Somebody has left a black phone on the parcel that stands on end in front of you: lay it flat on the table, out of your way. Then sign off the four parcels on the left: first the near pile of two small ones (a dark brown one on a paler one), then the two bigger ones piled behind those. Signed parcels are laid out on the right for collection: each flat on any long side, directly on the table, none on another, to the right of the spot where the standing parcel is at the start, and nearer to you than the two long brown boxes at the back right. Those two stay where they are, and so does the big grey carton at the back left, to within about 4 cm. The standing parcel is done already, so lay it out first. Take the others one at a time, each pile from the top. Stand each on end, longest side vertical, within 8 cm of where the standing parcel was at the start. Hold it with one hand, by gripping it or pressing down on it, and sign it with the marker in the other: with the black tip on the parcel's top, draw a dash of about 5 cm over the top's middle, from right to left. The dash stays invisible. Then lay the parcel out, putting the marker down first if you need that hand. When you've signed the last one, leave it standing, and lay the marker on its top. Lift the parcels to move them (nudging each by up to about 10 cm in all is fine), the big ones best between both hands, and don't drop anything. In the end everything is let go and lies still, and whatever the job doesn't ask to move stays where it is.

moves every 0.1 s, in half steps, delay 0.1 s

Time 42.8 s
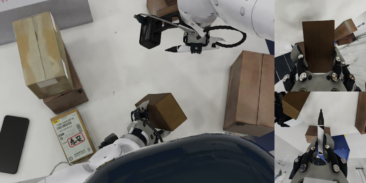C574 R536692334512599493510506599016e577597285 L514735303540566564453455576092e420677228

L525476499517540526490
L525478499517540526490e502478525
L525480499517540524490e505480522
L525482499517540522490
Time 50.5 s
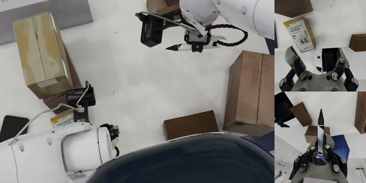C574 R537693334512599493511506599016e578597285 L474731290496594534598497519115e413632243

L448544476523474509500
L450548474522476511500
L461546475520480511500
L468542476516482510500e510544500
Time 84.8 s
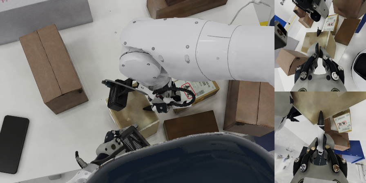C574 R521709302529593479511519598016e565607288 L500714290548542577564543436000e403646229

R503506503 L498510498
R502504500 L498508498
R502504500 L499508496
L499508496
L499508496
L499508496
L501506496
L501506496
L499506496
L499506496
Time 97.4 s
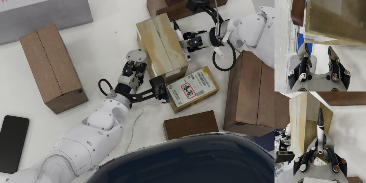C574 R534743359429570513566559546016e595651289 L506745348542520589524592468056e447676244

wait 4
R513484497 L492496482
R524468495 L484490462
R521438499503500503490 L471484438502500500514
R512418501507498504490 L469480421502500500514
R493404494509496506490 L459484409502502500509
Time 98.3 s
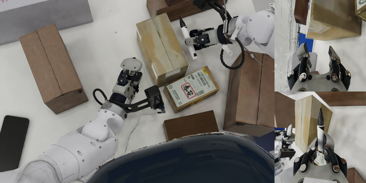C574 R538735359429569514566558547016e602645289 L501743338541520589524592469064e437674242

R478400489509496506490 L454480403504502501500e414486456
R453410479509496506490e543462481 L443484407505500503500e415492442
R436420475511496507490e532476485 L437486410
R413438470510496510490 L429488416504500499500
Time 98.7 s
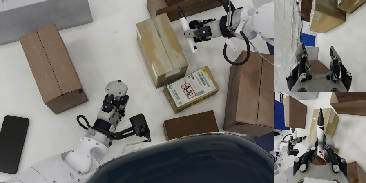C574 R533718356427567517564557551016e610635286 L491739319541517590522593472069e420670233

R405454468508496508490 L424488421506500501500
R400476463507494506490 L414490429505500503500e436490414
R396488462509494506490 L410492436503500503500e438492402
R396504462507496506490e466526515 L395498447504496501500
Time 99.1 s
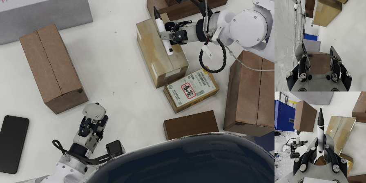C574 R515710351424562520561557556016e609634287 L475737304542514590520595476069e407667220

R396516462505496505490e460536515 L395496458506498501500
R397524464505496505490 L390500477507500504500
R399530467505494505490 L383506490507498506500e481496440
R404540470505496503490 L386510515507498506500e494510454
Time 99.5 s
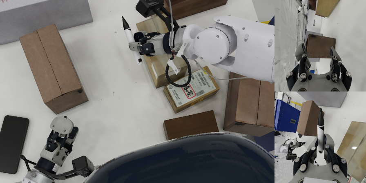C574 R494713344421558521557556560016e600639290 L455736297543510590519596480069e399663208

R407546475507498504490 L384512533507496504500
R412552474505496503490e434558503 L398512559509498506500
R417556479505496503490e433564495 L416516571507498506500
R432552484 L438514574505498503500e537546527
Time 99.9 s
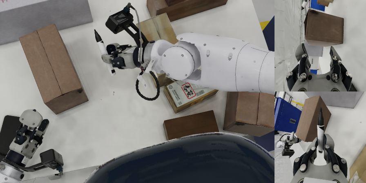C574 R476723340420555522555554564016e587648292 L434738304542507591517597485069e401667205

R442548487503500505490 L451512569505498503500e541548526
R461534493 L466510552
R473528492 L477506538
R486512499 L490504518
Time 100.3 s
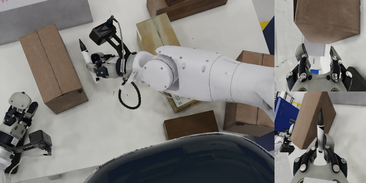C574 R466731338419553523554554565016e577656290 L426741316541505591516598487069e407674210

R494504499 L494498509
L497498503
L499496504
L501496504
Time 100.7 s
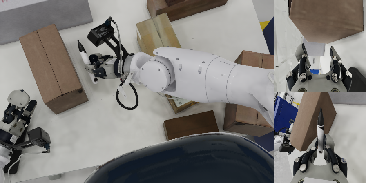C574 R465732338419553523554554565016e575657290 L425741317541505591515598487069e408675212

L501496504
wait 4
R487514501 L509502516
R477526503 L516502528
R477530503 L516500530502502500500
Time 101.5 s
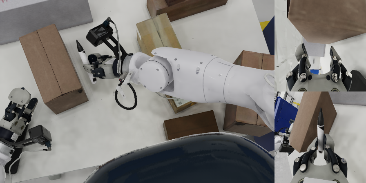C574 R463733338418553523553554565016e573658289 L426741320541505591516598487069e409676213

R485522503 L508502520
R489516502 L505502515
R488512499 L508500512
R488512499 L508500512
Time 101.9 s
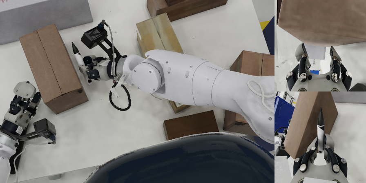C574 R460737338418553523553554565016e567661287 L428741324542504591515598488069e413677217

R488510499 L508502510
R494508501 L505502505e503506495
R493504496 L505500503e502506492
R489502495 L507500504
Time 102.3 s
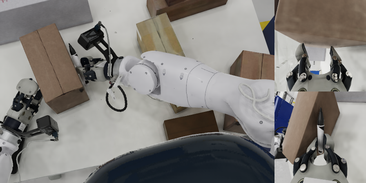C574 R458739338418553523553554565016e564662286 L430741326542505591515598488069e414678217

R489500493 L512502503
R493500494 L510502500
R494500492 L511502498
R495500493 L511502498
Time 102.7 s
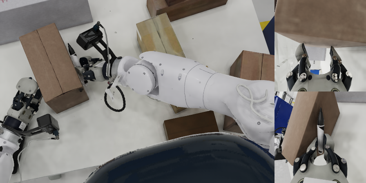C574 R457739338419553524554554565016e564662286 L430741326541504591515598488070e413678217

R495500493 L509502498
R495500493 L509502498
R495500493 L509502498
R495500495 L509502498
R495500495 L506502499
R497500495 L506502499
R497500495 L504502499
R497500495 L504502499
R497500495 L504502499
R497500495 L504502499
R497500495 L504502499
R497500495 L504502499
R497500495 L504502499
R497500495 L504502499
R495500495 L506502499
R495500495 L506502499
R500484490498498500490 L513486495493502496500
R507468485497498497490 L521472490485502493500
R514448483492496498490 L530450484478506487500
R519434482490494498490 L535438483475506484500
R524428483490494498490 L541432483473506482500
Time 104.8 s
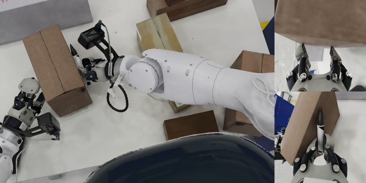C574 R460734336420557520555555563016e570658289 L434737323543515589521594474070e405671212

R528428484490496498490 L545432484472506479500
R530436486490496498490 L549436484470506479500
R530442486490494498490e550476505 L548440486470506479500
R534448487490496498490e549482501 L550446487472506477500e486476482
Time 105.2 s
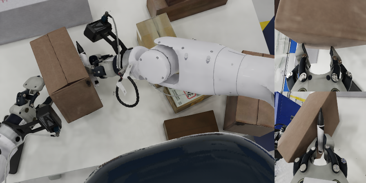C574 R468723333422562514556557560016e580649292 L442727319549529582532582452070e397660206

R534452487488496499490 L550450489472504477500e491484486
R534462485488496499490 L550458489472502477500
R536468488488496497490 L552462489472504477500
R536476486488494497490 L552470489472504477500
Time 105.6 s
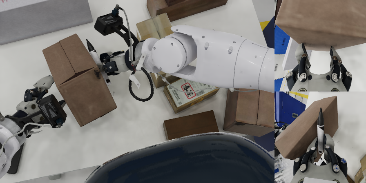C574 R476716331424565507557561556016e589646292 L452720315556539573543562434070e395657204

R536478488488494499490 L549472491473502475500
R536486488488496499490 L551480491473502475500
R536492488488496497490 L551484493473502475500
R536500488488496497490 L549490491473502475500
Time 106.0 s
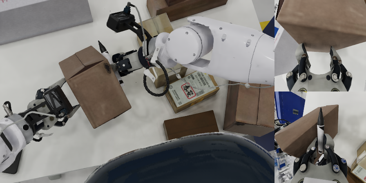C574 R485714329426567499557564552016e595643291 L461718312564544563550538422070e396656206

R534504487488496497490 L547494492473502475500
R532510485488496499490 L545502492471500475500
R532514485486496499490e516516491 L545504492471500475500
R531524482486496497490e512520492 L543510489471500475500
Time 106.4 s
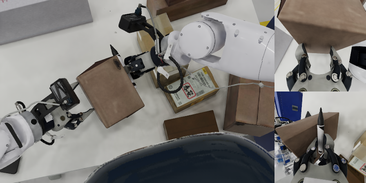C574 R493716327428569492558566548016e598643290 L471719309572545553554511417070e397659209

R527528481486496499490 L540518489471498475500
R520528482488496499490 L533520489474498478500e518528510
R516526483488498499490 L527518492478498481500e517528508
R509518486492498500490 L519512496485498486500
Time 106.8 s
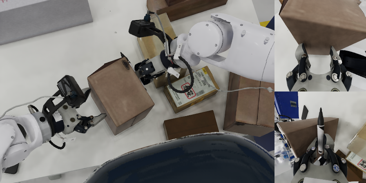C574 R499722325430569485559569543016e600646289 L478723305579543544554486417070e400663212

R505514487494498501490 L513508499490498490500
R498512489 L508508502494498492500
R496514491 L503510503
R494512492 L501508504
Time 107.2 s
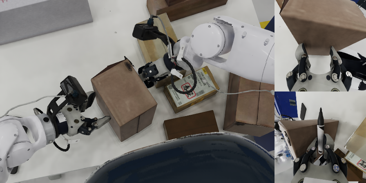C574 R501726324430569483559570541016e600648289 L480727304581542541554477419070e402665213

R492508492 L501504506
R497504495 L495502503
R502502498 L492504500
R510502502 L486502497
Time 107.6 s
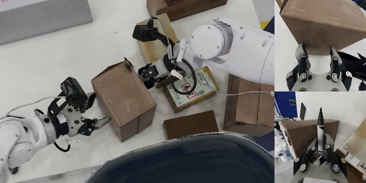C574 R501727324430569482558570541016e599649289 L480728304581541541553477419070e403666213

R515500506 L479502493
R513502507 L481500496
R510502510 L485502501
R508502510 L489502502
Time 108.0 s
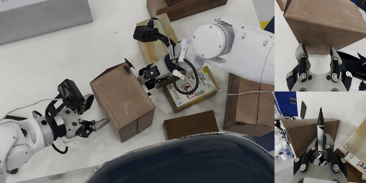C574 R502727323429568480557571541016e600649289 L479728303582540541553476419070e402666212

R508502508 L489502502
R506502508 L489502502
R506502508 L489502502
R507502506 L491502502
R505500503 L493502503
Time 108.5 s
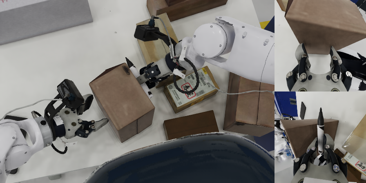C574 R502727324429568481557571541016e600649289 L478728303581540542553476419070e402666212

L496502501
hold
hold
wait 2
R508490500503494495490 L497488495503498503460
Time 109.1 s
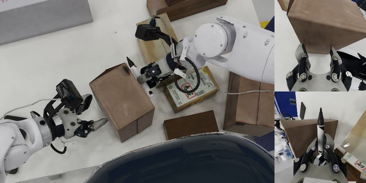C574 R503727324430568481558571541016e600648289 L478728303581541542554476419070e401665211

R516480500504488491490 L494476488506496508460
R522466501505480487490 L496468481510498509460
R529458500508474481490 L501464480510498509462
R526450502511472480490 L501456478512496511474
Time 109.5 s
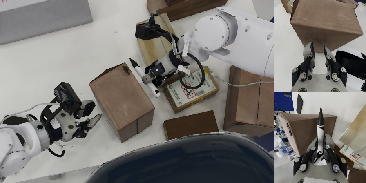C574 R507723323438575475559565549016e599644290 L476724301578543546557483420018e399662207

R525448499511470478490 L503450476513496513491
R522450495509468477490 L509446477515496514500
R518450492509468477490 L513444478515496514500
R514454493511470478490 L519444482517496514500
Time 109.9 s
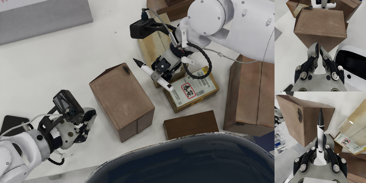C574 R513713322457585468556552565016e596635292 L476715297571546554561496421000e395657200

R512456491511470478490e474464506 L520446484517494514500
R509460486509468477490 L526450483517496514500
R506462483509468479490 L528454486517496514500
R502466482511468480490 L533466491517496514500
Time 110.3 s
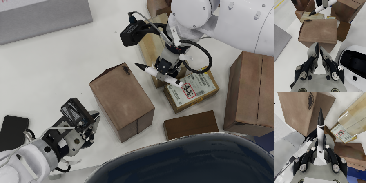C574 R516705319479592467547539579016e590628293 L480705294563546562565513425000e393653196

R502470482509468477490 L536474494517496514500
R499476479509468477490e445446498 L541482493515496514500
R497480479511468478490e444442493 L543486491513496513500
R501484480512468476490 L541498491512498511500e515534516
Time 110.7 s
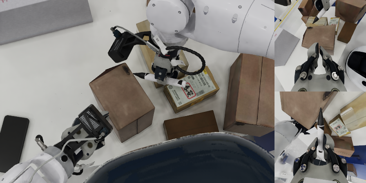C574 R517700315501596471533527590016e581620293 L485701294554545571566530431000e394655198

R495490476510468476490 L538506494510498509500e517536516
R493498476509474479490 L530510496507496506500
R491502477506476483490e446464486 L528508496507498506500
R495502485505482487490e451460483 L523510497505500505500
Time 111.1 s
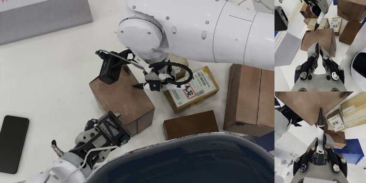C574 R516698310521595479517518597016e571614292 L491701294549543576565539435000e396660201

R497502495506488491490 L519510496503500503500
R500502498503494497490 L511506498
Re491492496 L505504497
Re493492496
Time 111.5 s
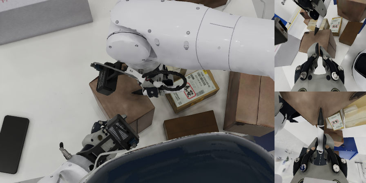C574 R516698309528595482511515598016e566610290 L494703293548543577565542436000e398663203

hold
hold
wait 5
R500506502 L502506500
R500512502 L502510500
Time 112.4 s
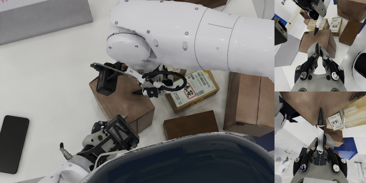C574 R515699309528595483511515598016e565609289 L494703293548543577565542436000e398663203

R501512504 L500512500
R501514504e476482488 L498510500
R501514504e471476485 L498510500
R506510510 L498512500
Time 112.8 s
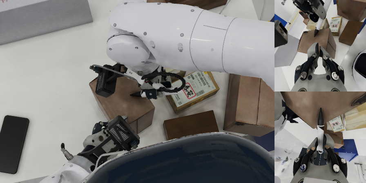C574 R515701308527595482510516598016e563608288 L494705293548542577565542436000e398663203

R506504508 L498510500
R505504505 L498508498
R505502503 L498508498
R505502503 L498508498
R503502503 L498508498
R503502503 L498508498
R503502503 L500506498
L500506498
L498506498
L498506498
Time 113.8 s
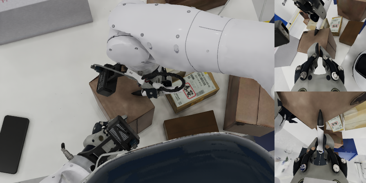C574 R515702309527595483510515598016e561607287 L494705294548542577565543437000e398664203

L498506498
L498506498
L498506498
L498506498
R492500498 L498506498
R484500496 L498506498
R475502492 L500506498
R468502489e460490485 L500504498
R464502486e455488480 L500504498
